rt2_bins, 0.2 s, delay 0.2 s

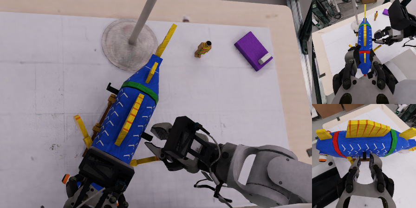R 275 -4 133, 41 75 -53, 88 -48 0, 26. L 210 100 232, 75 -41 -52, -47 -88 0, 24. Camera 147 199 852, 26 -28 -92, -8 -96 27

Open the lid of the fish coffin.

0 128 129 128 128 128 128 219 128 128 128 128 128 128 202
